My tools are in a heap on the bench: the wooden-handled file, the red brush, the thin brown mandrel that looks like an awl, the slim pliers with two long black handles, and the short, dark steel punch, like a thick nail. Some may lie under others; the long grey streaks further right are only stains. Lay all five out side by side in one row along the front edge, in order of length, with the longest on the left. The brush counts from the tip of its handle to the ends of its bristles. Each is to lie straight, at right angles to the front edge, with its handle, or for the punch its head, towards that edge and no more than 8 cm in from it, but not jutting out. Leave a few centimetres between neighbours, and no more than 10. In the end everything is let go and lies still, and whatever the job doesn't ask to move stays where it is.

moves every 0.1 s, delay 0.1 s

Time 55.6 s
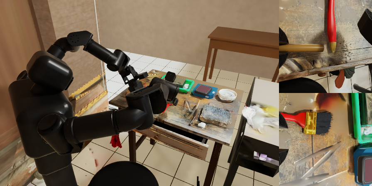C532 R548675500538572558584500446032e499608389 L508686510547582466441500419014e407591526

hold
L500505500
L500511500
L500510500
L500509501
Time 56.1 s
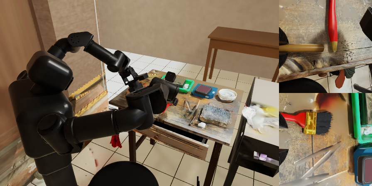C532 R548675500538572558584500446032e499608389 L508689510546582466441500419014e407592526

L500510501e498511508
L499508501500499500516e498510508
L500502500499499500516
L499502500499500500513
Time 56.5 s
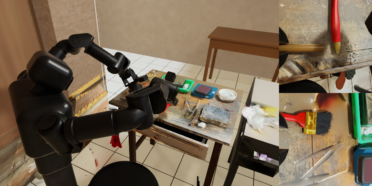C532 R548675500538572558584500446032e499608389 L509691510547582466441501419019e407595528

L499501500499500500505
hold
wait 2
L499491500
L499482500
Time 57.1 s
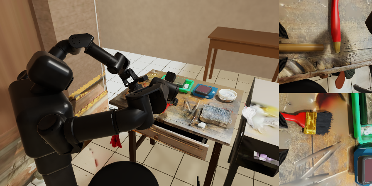C532 R548675500538572558584500446032e499608389 L508691510547581466441500419028e406594528

L492471505501500499506
L483468510501500499506
L481474512500500500511
L482482510500500500509
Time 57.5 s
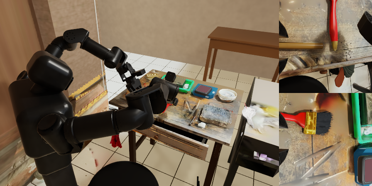C532 R548675500538572558584500446032e499608389 L504681512547581466441500419033e401589529

L480484510500500500513
L478482512500500500509
L479483512501500500509
L481484510501500500505
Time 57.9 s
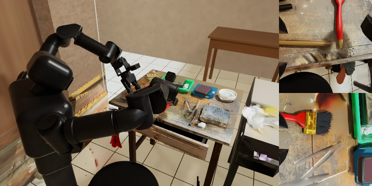C532 R548675500538572558584500446032e499608389 L495675516546582466441500419046e392584531

L478481511
L474479514
L484486510e478496505
L495494503
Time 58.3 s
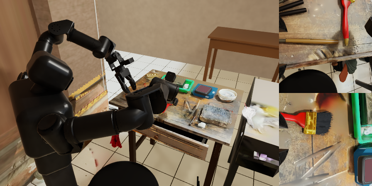C532 R548675500538572558584500446032e499608389 L487668521546582466441500419050e382581533

L500499498
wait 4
R501500501e500500500
R501499505502499500500e500501502
R501498510503497500500e500501504
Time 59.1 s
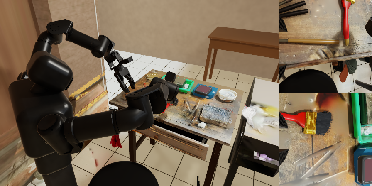C532 R548675501538572559584500446032e499608389 L486667521546582466441500419050e381581533

R501498515504495500500e499501507
R501497520506493499500e499502509
R501497522506492499500e499503510
R498496524506490499500e499503512
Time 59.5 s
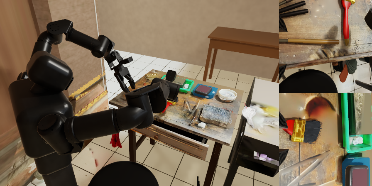C532 R549672508533566567589503454032e499608392 L486667521546582466441500419050e381581533

R496493526507488498500e498503513
R494493526507486497500e498503513
R491494525506484497500e498504515
R486494523505482497500e497504515
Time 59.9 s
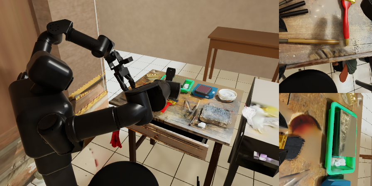C532 R546668519520558579596504473032e498609397 L486667521546582466441500419050e381581533

R482494521505480496500e497504515
R478496517503479496500e497505516
R475500512501478496500e496505516
R472501508500477495500e496505516
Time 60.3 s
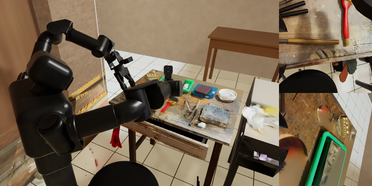C532 R537665527497552585600500504032e497610403 L486667521546582466441500419050e381581533

R471505502498476495500e496505515
R469508496496476495500e495505515
R471511491495477495500e495504514
R472512487494477495500e495505514
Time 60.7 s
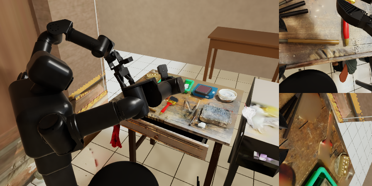C532 R523666526471556577592494539032e495612409 L486667521546582466441500419050e381581533

R476514483492478495500e495505514
R479514481492480496500e495505512
R482514480492482496500e496504510
R486513479492484496500e496503509
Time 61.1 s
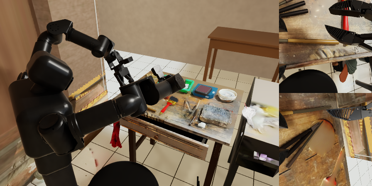C532 R513671519452566558574495567032e493613414 L486667521546582466441500419050e381581533

R489511482493487496500e497502507
R492509484493490497500e497502506
R494506489495493498500e498502505
R497505494497496499500e498502503
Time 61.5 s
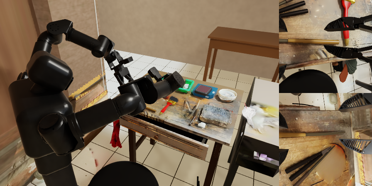C532 R508675511447574542561499579032e492614416 L486667521546582466441500419050e381581533

R498503497e499502502
R499502500
R499502501
R499502501
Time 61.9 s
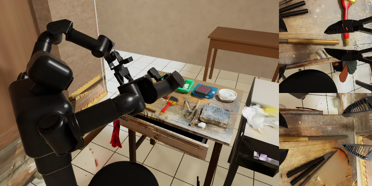C532 R508675510446575539559500581032e492614417 L486667521546582466441500419050e381581533

R498501501
hold
hold
hold
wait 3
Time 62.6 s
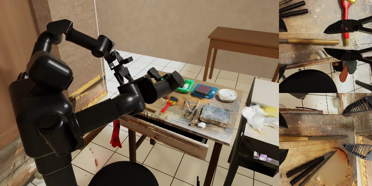C532 R508675510446575539559500581032e492614417 L486667521546582466441500419050e381581533

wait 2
R497505502
R494509504
R491512506
R491512506
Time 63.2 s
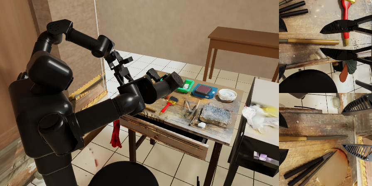C532 R506678511446575539559500581032e492615418 L486667521546582466441500419050e381581533

R491512506
R492512505
R492512505
R492512505
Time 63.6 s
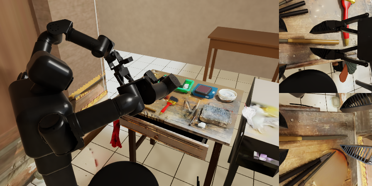C532 R503682514446575539559500581032e491617419 L486667521546582466441500419050e381581533

R494509503e501509499
R495510503e502511499
R494508506
R497507503
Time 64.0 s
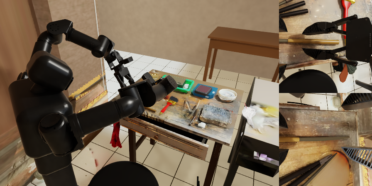C532 R500686515446575538559500581032e491620419 L486667521546582466441500419050e381581533

R500508501
R501510501
R501509501
R501506500
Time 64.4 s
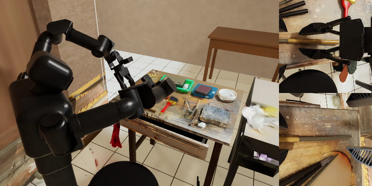C532 R499690516446575539559501581032e491622420 L486667521546582466441500419050e381581533

R502504500
R502503500
R502502500500500499468
R501501499500499499468e502505497
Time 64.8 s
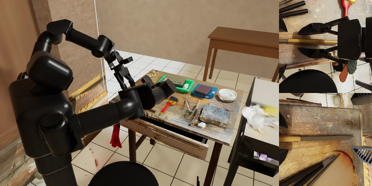C532 R499691516446575539559500581027e491623420 L486667521546582466441500419050e381581533

R501501499500500499477e502505497
R501502499501501501489
R501502499500500501489
R501502499500500500489
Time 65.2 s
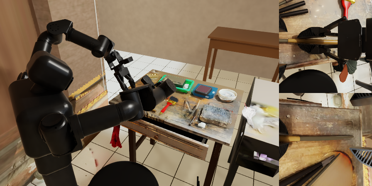C532 R500691516446575539558499581012e491624420 L486667521546582466441500419050e381581533

R501494499500501500490
R501487499
R514477504500510500490
R526472509500518500490
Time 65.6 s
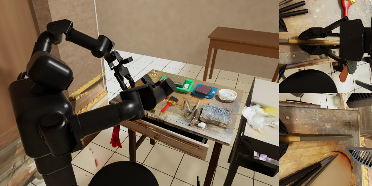C532 R500688516447575540561501579012e492622419 L486667521546582466441500419050e381581533

R521478507501514499490
R510488504501507499490
R503496501500503500490
R503497501
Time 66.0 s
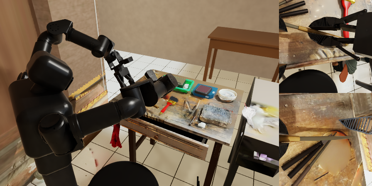C532 R507682519454575548573500569012e493617416 L486667521546582466441500419050e381581533

R502497500
R502497500
R502497500
R502497501
R502497501
R502498500
R502498500
R502498500
R501498501
R501498501
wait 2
R506500502500508500490
R510502504500516500490
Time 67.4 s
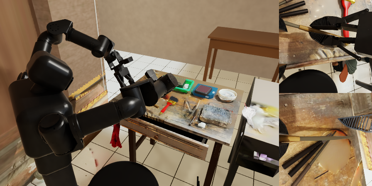C532 R508682519456575550575500566012e493616415 L486667521546582466441500419050e381581533

R510502503500518500490
R508502503500518500490
R508502503500517500490
R508502503500517500490
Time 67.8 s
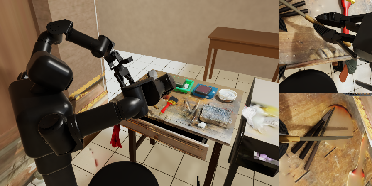C532 R513683521472575560590499543012e495612410 L486667521546582466441500419050e381581533

R509502503500518500490
R509501503500518501490
R508501504500518501490
R509502504500518500490
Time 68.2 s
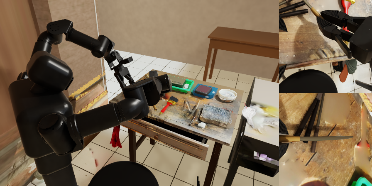C532 R518684522489575566599500517012e496611407 L486667521546582466441500419050e381581533

R508504503500517500490
R509505503500517501490
R509505503500518501490
R509505504500518500490
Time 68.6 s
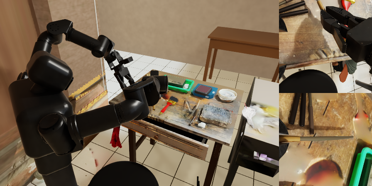C532 R523684524508575566599499489012e496612407 L486667521546582466441500419050e381581533

R507505504500518501490
R508506504500519501490
R508508504500518500490
R506509504500517501490
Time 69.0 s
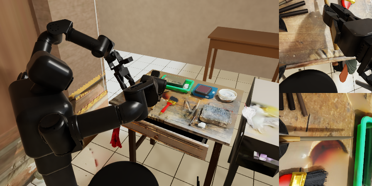C532 R528686525526575561592499462012e495615410 L486667521546582466441500419050e381581533

R502511503500511501490
R500512502500504500490e500514502
R499512500e501512500
R499511500
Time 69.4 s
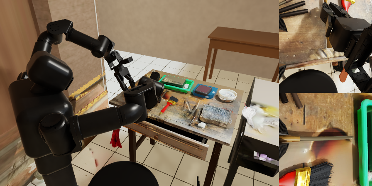C532 R529689526534575557587499450012e495619412 L486667521546582466441500419050e381581533

R501505499500500500516
R501503500500500500516
R500502500500500500514
R500502500500500500506
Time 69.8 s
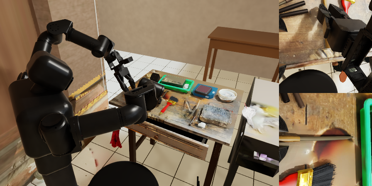C532 R529691526534575557587499450023e495621412 L486667521546582466441500419050e381581533

R500502499
R500503499
R500503500
R499503500
R499493499
R499483499
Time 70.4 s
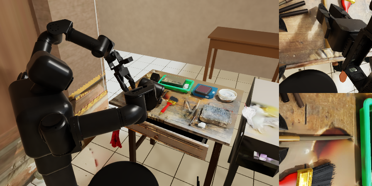C532 R529690526534575557587499450027e495620412 L486667521546582466441500419050e381581533

R507472492
R514469484
R516476482501500500508
R512483486501500500508
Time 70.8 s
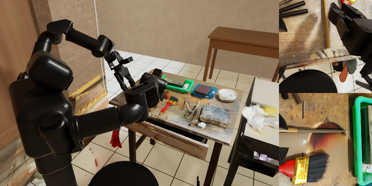C532 R532681521534575557586499450028e496615408 L486667521546582466441500419050e381581533

R512486483500500500511
R514483481500500500507
R515482482500500500507
R513484484
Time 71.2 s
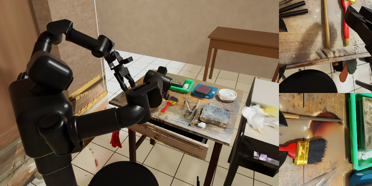C532 R537674514534575557586500450038e498612401 L486667521546582466441500419050e381581533

R515482481
R518480477
R512487486
R504496496
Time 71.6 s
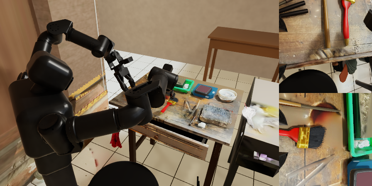C532 R544667506534575557586500450041e499608396 L486667521546582466441500419050e381581533

hold
hold
L504501504501498500500e503501500
L513503514503494502500e513503498
L525506525505489504500e527506494
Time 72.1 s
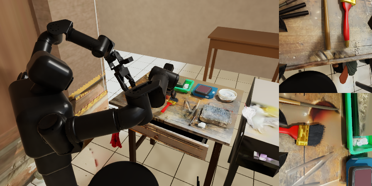C532 R544666506534575557586500450042e499608395 L487667523547582468443501418050e382581533

L534508529506486506500e538511491
L536511525506485507500e545516489
L535512516504484507500e546520486
L530514505502485508500e544523485
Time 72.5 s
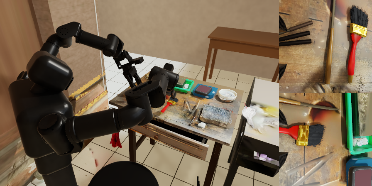C532 R544667506534575557586500450042e499608395 L499671534544589485461504408050e396586529

L523515497500487507500e539523485
L516514492498490506500e529520487
L508510494498494504500e518513491
L505504496e507505496
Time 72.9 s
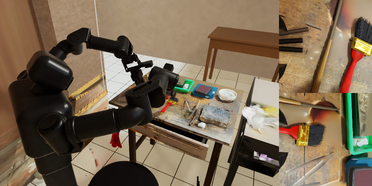C532 R544667506534575557586500450042e499608395 L507677533536593492477500403050e410593524

hold
hold
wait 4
L503505499
L505511498
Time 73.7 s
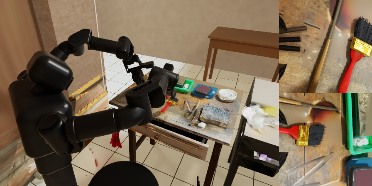C532 R544667506534575557586500450042e499608395 L508678533536593492478500402050e412595523

L506514498
L507513499
L507513500
L507514500
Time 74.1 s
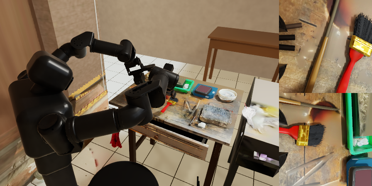C532 R544667506534575557586500450042e499608395 L511682532536593491478499402050e415598522

L506514500e506516502
L505511500e504514503
L503510498
L501511500
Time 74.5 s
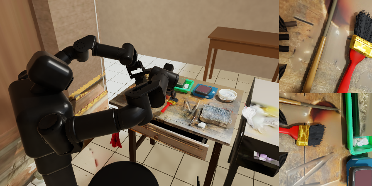C532 R544667506534575557586500450042e499608395 L513687531536593492478500402050e417603522

L500510501
L499507501
L499504501
L499503501
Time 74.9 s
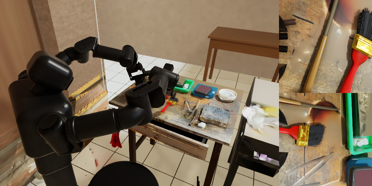C532 R544667506534575557586500450042e499608395 L513690531536593491478500402050e417605523

L500505501501501500483e499508505
L500506501501501500483e499509505
L500505498499500500460
L499502500500499500462
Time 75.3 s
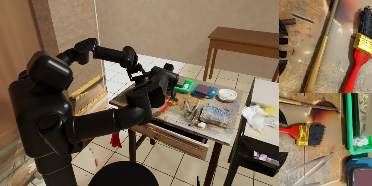C532 R544667506534575557586500450042e499608395 L513692531536593492477500403035e417607524

L499502501500499500468
L499502501500500500468
L499502501500500500468
L499494501
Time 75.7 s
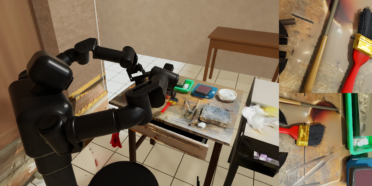C532 R544667506534575557586500450042e499608395 L514692531537593492478500403033e417607524

L499486501
L500472501500503500490
L501463501500506500490
L502475503501503499490
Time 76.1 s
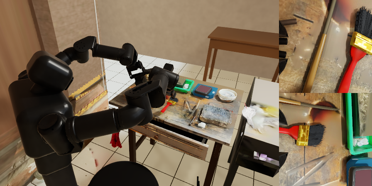C532 R544667506534575557586500450042e499608395 L513685531535593489474499403033e417604523

L501490503
L499499501
hold
L501498501
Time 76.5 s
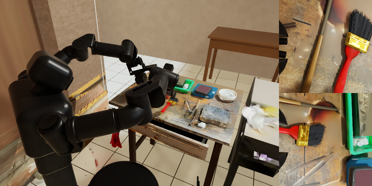C532 R544667506534575557586500450042e499608395 L513681531536593490473500404033e416602523

L501498501
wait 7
L499502496501504500490e498499501
L496506483501514499490e494497506
L489511466500524499490e488495510
L480515454500530500490e485494512
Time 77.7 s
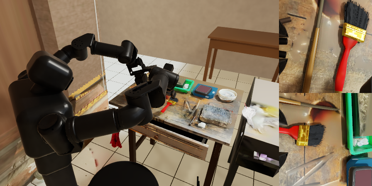C532 R544667506534575557586500450042e499608395 L513682527536592486460501408033e415601524

L474515452499529501490e486495511
L477511465499520502490e490497507
L488505486500508501490e496499503
L497501497
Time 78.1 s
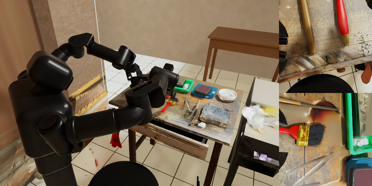C532 R544667506534575557586500450042e499608395 L505687511528593475432500426033e410599528

hold
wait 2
L499506500
L499512500
L498512499
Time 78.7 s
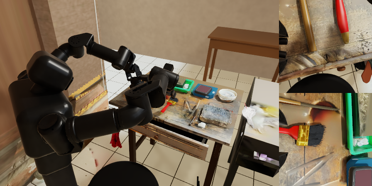C532 R544667506534575557586500450042e499608395 L505687511529592475432501427033e410599528

L498512500
L499512500
L499509500500500501514
L499504500500500501512
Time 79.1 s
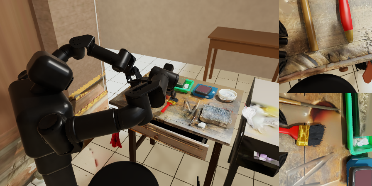C532 R544667506534575557586500450042e499608395 L504691511528592474432501427033e410601528

L500502500500500500510
L499502500
L499502500
L499502500
